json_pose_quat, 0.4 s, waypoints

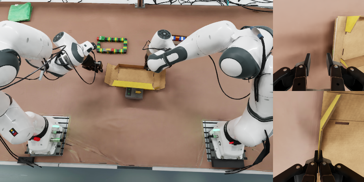R 424 -56 30, 0 22 -97, -100 1 1, 4. L 373 245 69, -3 -38 -93, -7 -92 38, 34. Camera -142 -15 1094, 35 1 -94, 2 -100 -1
{"right": {"position": [0.424, -0.056, 0.030], "rotation": [0.078, -0.698, 0.707, 0.082], "gripper": 0.004}, "left": {"position": [0.373, 0.245, 0.069], "rotation": [0.192, 0.981, -0.038, -0.009], "gripper": 0.034}}

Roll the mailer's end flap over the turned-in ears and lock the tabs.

{"right": {"position": [0.423, -0.055, 0.027], "rotation": [0.081, -0.701, 0.704, 0.082], "gripper": 0.000}, "left": {"position": [0.375, 0.243, 0.068], "rotation": [0.193, 0.980, -0.038, -0.008]}}
